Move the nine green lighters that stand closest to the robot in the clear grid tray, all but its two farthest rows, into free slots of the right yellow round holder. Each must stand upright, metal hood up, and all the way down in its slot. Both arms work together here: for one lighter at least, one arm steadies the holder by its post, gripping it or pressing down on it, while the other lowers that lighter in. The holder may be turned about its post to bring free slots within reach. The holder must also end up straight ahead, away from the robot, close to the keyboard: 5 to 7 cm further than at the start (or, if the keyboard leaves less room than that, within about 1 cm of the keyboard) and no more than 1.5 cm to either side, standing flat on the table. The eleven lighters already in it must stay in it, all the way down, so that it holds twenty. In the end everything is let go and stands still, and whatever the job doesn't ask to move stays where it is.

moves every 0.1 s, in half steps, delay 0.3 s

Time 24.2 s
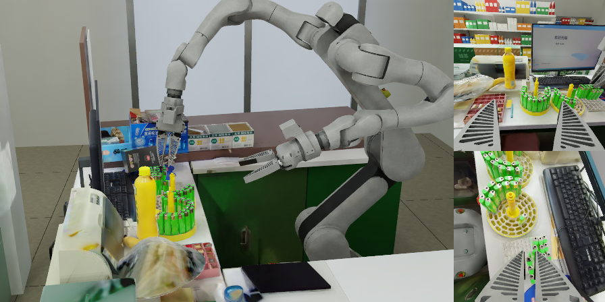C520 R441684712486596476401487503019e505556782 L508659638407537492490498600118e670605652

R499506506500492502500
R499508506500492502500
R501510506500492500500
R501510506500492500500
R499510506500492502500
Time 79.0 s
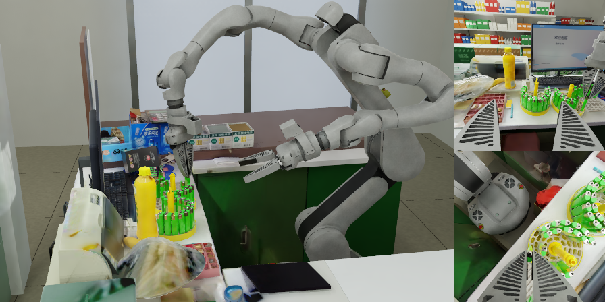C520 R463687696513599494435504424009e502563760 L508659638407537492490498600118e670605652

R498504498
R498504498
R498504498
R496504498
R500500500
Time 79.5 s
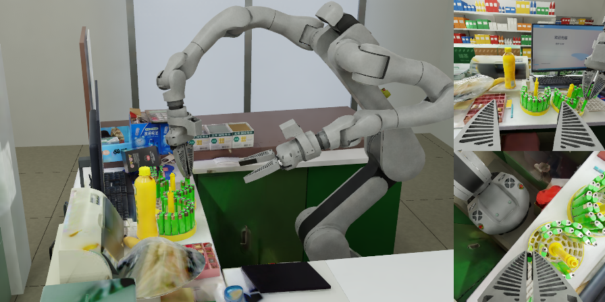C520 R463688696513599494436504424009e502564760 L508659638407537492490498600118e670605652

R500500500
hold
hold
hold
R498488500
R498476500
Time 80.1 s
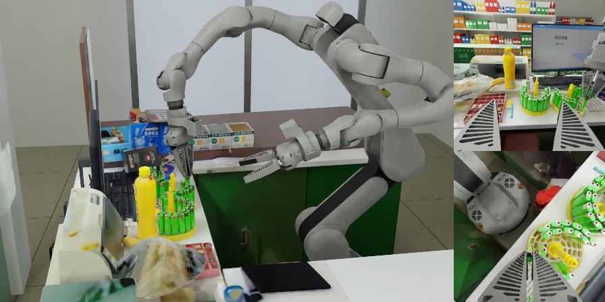C520 R463688696513599493436503423009e502563760 L508659638407537492490498600118e670605652

R496468500
R496468496
R498484496
R498498496
R500506496
R500510496
R498512496
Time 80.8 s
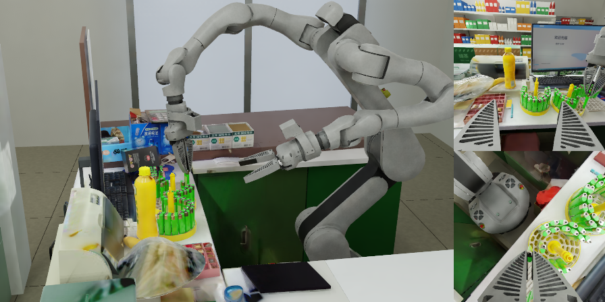C520 R462683697513599494436504423009e503561760 L508659638407537492490498600118e670605652

R498508498
R498504498
hold
hold
hold
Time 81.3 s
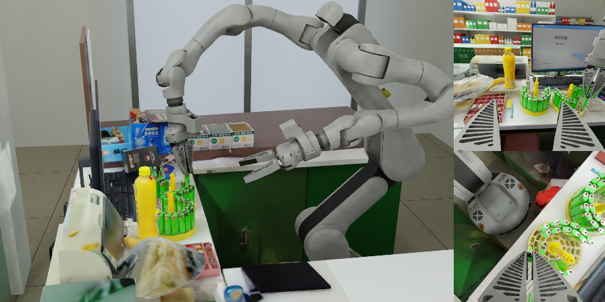C520 R462685696513599494435504424009e502562760 L508659638407537492490498600118e670605652

hold
R496500498
R496500498
R498502498
R502504498
R502506498
R502506498
R500506498
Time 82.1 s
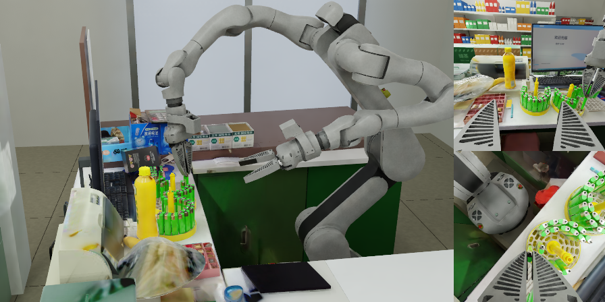C520 R462686696513599493435503424009e502563760 L508659638407537492490498600118e670605652

R498504500
R498504500
R500504500
R500504500
R500504500
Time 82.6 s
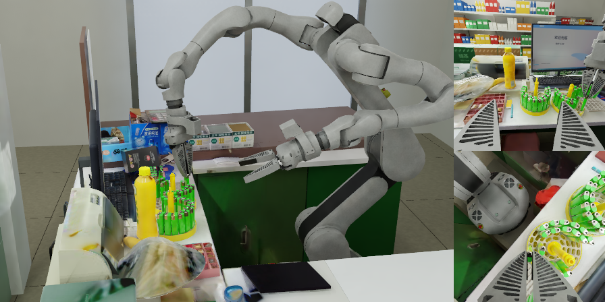C520 R462687696513599493435503424009e502564759 L508659638407537492490498600118e670605652

R500506500
R498504500
R500504500
R500504498
R500506498
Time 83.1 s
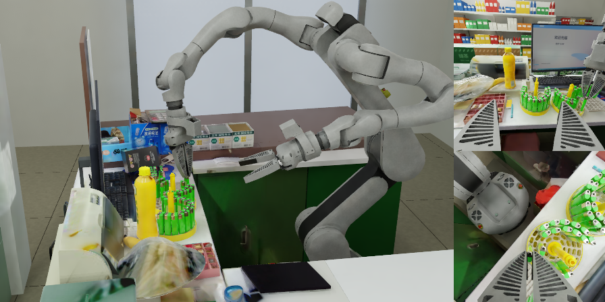C520 R462688696513599493435503424009e502564759 L508659638407537492490498600118e670605652

R500506500
R500508500
R500510500
R500510500
R498510500
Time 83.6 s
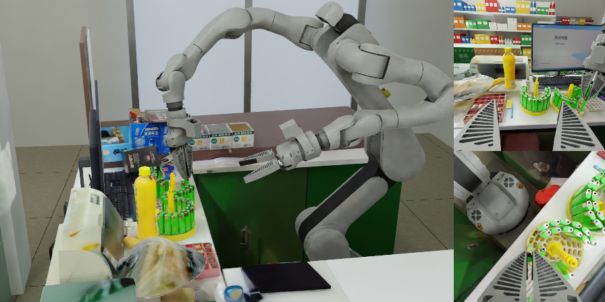C520 R462689696513599493435503424009e502565759 L508659638407537492490498600118e670605652

R498506500
hold
hold
hold
R500500500500500500514
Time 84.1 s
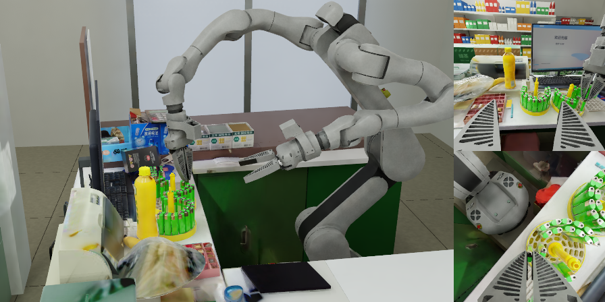C520 R462691696513599493435503424009e502567759 L508659638407537492490498600118e670605652

R500500500500500500505
hold
hold
hold
hold
hold
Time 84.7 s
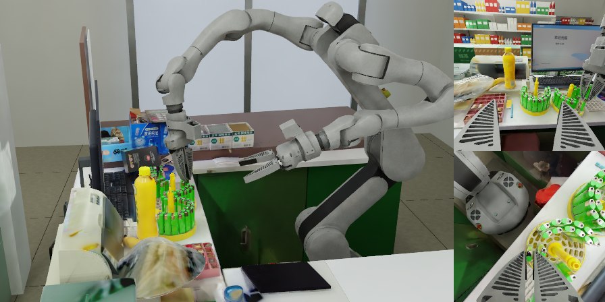C520 R462691696513599493435503424013e502566759 L508659638407537492490498600118e670605652

R500488500
R500476500
R489462509498514504505
R478456518495528508505
R458462532495536510500
R451472541495538510500
R449484543495540510500
R451490543493538507500
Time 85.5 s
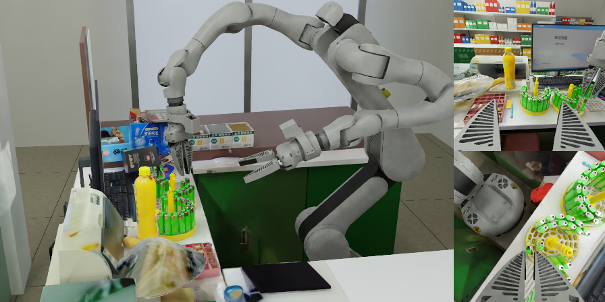C520 R459685698509599490427500432017e503560763 L508659638407537492490498600118e670605652

R451496545493538507500
R453500543495536508500
R473500527497524506500
R480502522498520504500
R477506524498520504500
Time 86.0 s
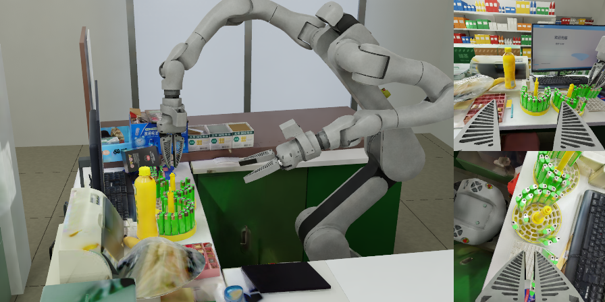C520 R447683708497599484409491459017e504555772 L508659638407537492490498600118e670605652

R475508526498520504500
R484508518498516504500
R490512515498512502500
R495512512498510500500
R497512510500508500500
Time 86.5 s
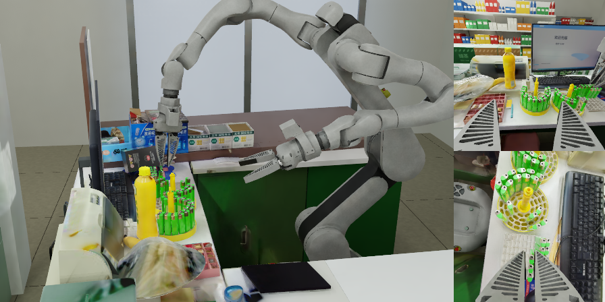C520 R440684713490598482404485475017e505555776 L508659638407537492490498600118e670605652

R495510510500506500500
R497510508500506500500
R495510508500506500500
R495510508500506500500
R497506506
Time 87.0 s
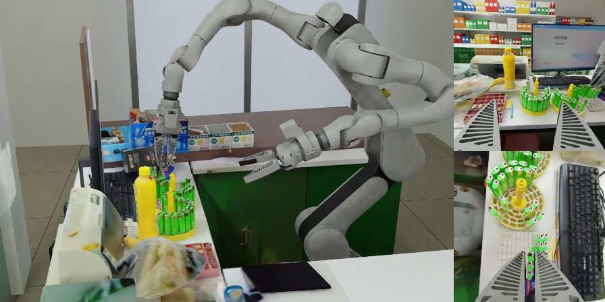C520 R438686715487598482403484480017e505556778 L508659638407537492490498600118e670605652

R502504504
R502502504
R502502504
R502502504
hold
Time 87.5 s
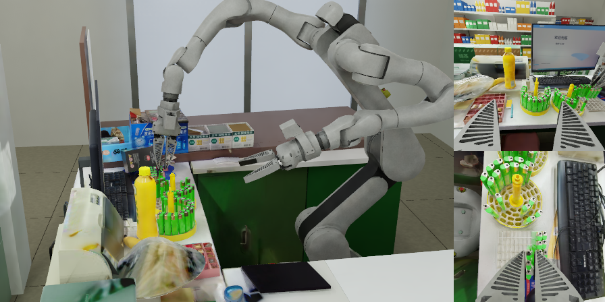C520 R438688715487597482403483483017e504557778 L508659638407537492490498600118e670605652

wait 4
R500510500
R498520498
R496522498
R496518496
R496510496
R497506494
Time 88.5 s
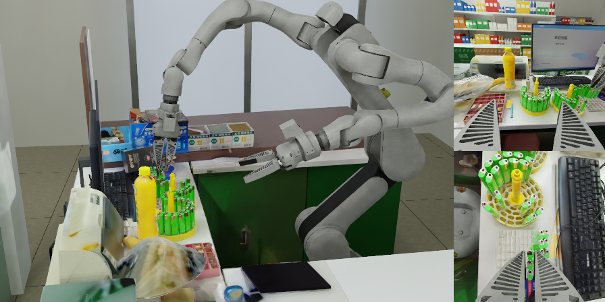C520 R438690716487598482403484484017e504558778 L508659638407537492490498600118e670605652

R497502494500498500484
R498500496500498500484
R501498494500498500492
R501498494500498502492
R500498496500498502492
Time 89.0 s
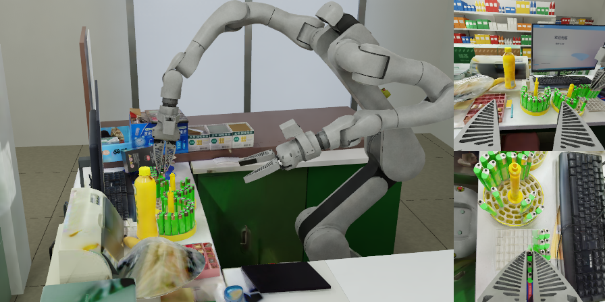C520 R437693716487598483402484484009e503561777 L508659638407537492490498600118e670605652

R502490496
R502480498
R513458487500496498492
R524442478500492496492
R539424456503480490492
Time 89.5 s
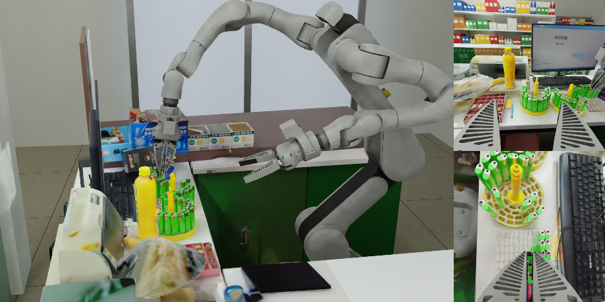C520 R438692716487598483403484483009e504559777 L508659638407537492490498600118e670605652

R548414443507470487492
R552418427507464487492
R556428423507462487492
R553454431505470490492
R549472439503478494492
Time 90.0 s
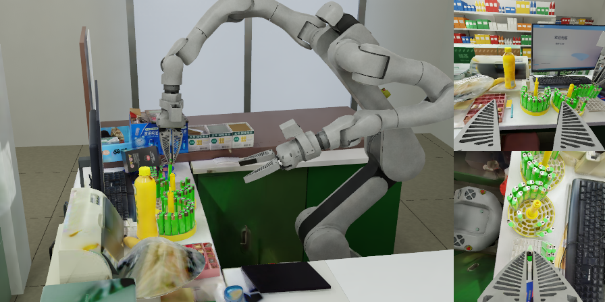C520 R448677708499599485405494468009e505552772 L508659638407537492490498600118e670605652

R550480447503482494492
R530486465502488496492
R525516476
R528540479
R534548479
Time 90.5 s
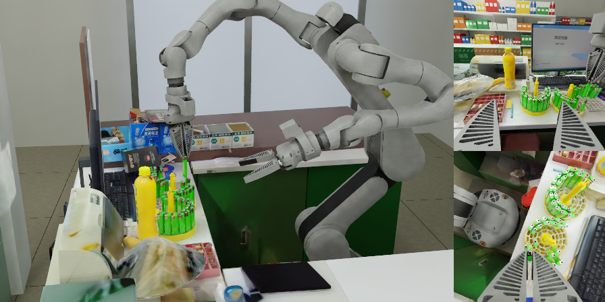C520 R461668693510599490414503450009e505550762 L508659638407537492490498600118e670605652

R519542492
R506536503
R497532508
R495526506
R496516502
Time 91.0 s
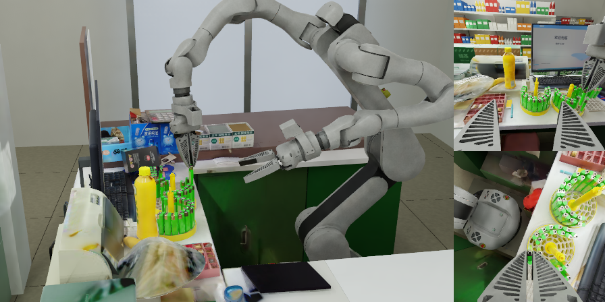C520 R467677690510599490414504448009e505552759 L508659638407537492490498600118e670605652

R498514500
R498514500
R498514500
R498512498
R496512498
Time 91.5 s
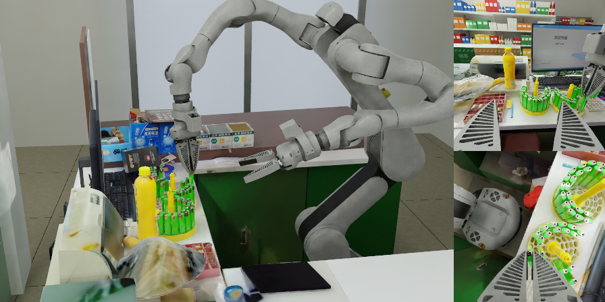C520 R466682691510599490414504449009e504555759 L508659638407537492490498600118e670605652

R496512498
R498508498
hold
hold
hold
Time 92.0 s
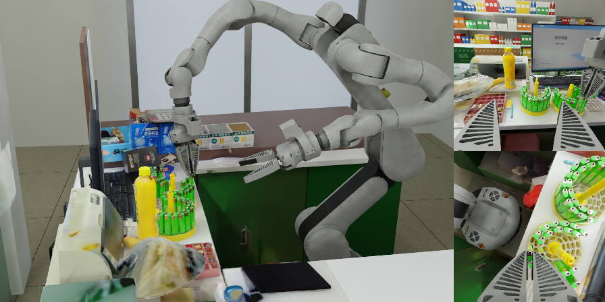C520 R466685691510599490414504449009e504557759 L508659638407537492490498600118e670605652

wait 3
R498500502
R496502504
R498504502
R498504502
R498504500
R498504500
R498506500
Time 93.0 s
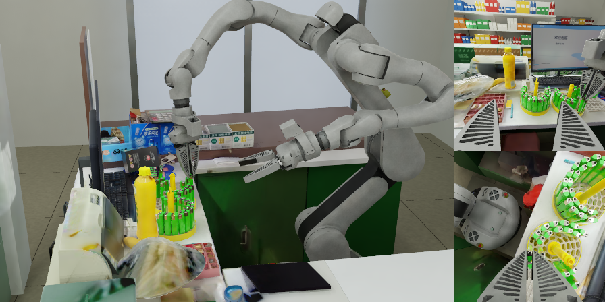C520 R466686691510599490415504448009e503558759 L508659638407537492490498600118e670605652

R498506500
R498504500
R498502500
R498502500
R498504500
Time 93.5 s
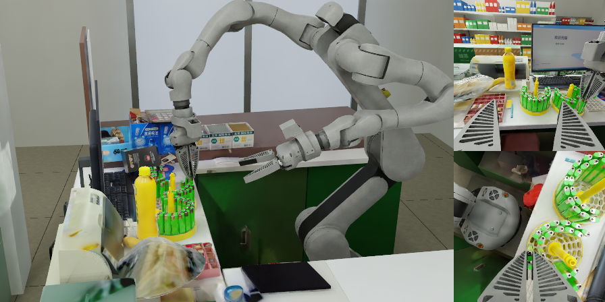C520 R466687692510599490414504448009e503559759 L508659638407537492490498600118e670605652

R498504500
hold
R498502500
R500504500
R500506500
